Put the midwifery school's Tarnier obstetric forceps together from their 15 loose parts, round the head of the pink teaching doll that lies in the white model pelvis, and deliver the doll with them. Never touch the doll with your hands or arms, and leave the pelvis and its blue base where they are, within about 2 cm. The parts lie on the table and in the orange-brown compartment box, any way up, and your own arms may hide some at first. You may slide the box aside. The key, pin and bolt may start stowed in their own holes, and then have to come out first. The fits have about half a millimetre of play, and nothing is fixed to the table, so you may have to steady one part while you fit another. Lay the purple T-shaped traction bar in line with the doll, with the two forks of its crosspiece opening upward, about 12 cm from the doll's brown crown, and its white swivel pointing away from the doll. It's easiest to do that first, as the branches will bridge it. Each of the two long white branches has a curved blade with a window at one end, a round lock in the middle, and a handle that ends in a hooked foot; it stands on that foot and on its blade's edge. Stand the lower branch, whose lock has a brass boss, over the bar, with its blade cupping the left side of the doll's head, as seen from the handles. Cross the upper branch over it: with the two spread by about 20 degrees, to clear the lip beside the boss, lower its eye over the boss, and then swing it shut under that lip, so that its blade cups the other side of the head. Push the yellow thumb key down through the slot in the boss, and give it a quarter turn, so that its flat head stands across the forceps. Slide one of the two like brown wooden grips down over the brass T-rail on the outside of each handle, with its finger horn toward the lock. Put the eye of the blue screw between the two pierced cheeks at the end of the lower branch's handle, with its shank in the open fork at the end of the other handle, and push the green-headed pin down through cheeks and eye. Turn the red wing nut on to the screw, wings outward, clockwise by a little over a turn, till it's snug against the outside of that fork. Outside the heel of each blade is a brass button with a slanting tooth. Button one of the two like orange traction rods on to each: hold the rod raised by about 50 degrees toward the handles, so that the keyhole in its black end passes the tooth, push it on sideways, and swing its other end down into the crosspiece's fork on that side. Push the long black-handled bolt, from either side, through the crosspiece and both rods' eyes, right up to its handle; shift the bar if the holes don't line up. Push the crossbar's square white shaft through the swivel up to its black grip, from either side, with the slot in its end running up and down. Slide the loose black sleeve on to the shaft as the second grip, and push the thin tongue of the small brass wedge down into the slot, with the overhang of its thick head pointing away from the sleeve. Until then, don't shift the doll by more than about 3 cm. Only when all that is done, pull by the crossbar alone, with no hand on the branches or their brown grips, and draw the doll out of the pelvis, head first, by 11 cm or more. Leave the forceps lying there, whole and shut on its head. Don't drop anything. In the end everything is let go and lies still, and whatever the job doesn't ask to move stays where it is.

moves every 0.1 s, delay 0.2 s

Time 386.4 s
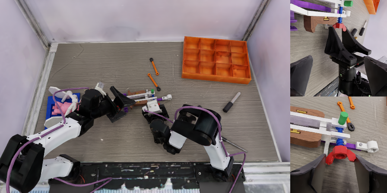C561 R508730368485511598595474518050 L482712357565550558549415519089

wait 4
R499499501
hold
hold
hold
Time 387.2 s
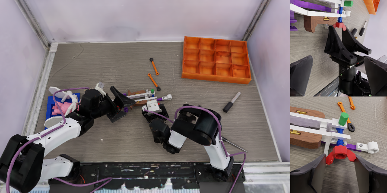C561 R508730368485512598595473518050 L482712357565550558549415519089

hold
R500499501
R500498501
hold
R500498500
R500498500
R500498500
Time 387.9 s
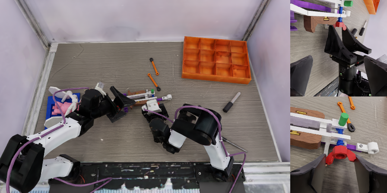C561 R508730369485512598595473518050 L482712357565550558549415519089

R500498500
R500498500
R500498500
hold
hold
R500498500
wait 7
R500499500
hold
hold
hold
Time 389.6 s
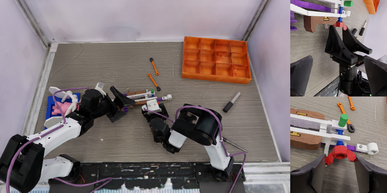C561 R508730369485512598595473518050 L482712357565550558549415519089

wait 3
R500501501
hold
R499501502
R499501503
R499500503500499500490
R499500503
R498500502
R498500501
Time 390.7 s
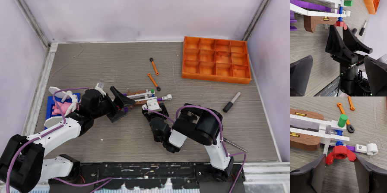C561 R508730369484512598595473518050 L482712357565550558549415519089

R498500501
R498500501
R498500501
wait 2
R499500502
R499500503
R499501504
